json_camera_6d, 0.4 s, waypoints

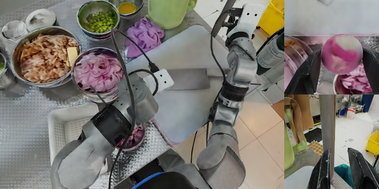R 299 -252 574, 19 -84 50, 98 17 -8, 20. L 0 10 534, 11 11 99, 51 85 -15, 49. Camera 618, 0 -37 -93
{"right": {"position": [0.299, -0.252, 0.574], "rotation": [0.020, -0.507, -0.861, 0.982, 0.172, -0.078], "gripper": 0.020}, "left": {"position": [0.000, 0.010, 0.534], "rotation": [0.854, -0.519, -0.034, 0.509, 0.847, -0.152], "gripper": 0.049}}

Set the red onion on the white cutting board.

{"right": {"position": [0.265, -0.243, 0.575], "rotation": [0.013, -0.533, -0.846, 0.994, 0.095, -0.045], "gripper": 0.020}, "left": {"position": [0.030, 0.003, 0.575], "rotation": [0.864, -0.501, -0.051, 0.490, 0.859, -0.149], "gripper": 0.042}}
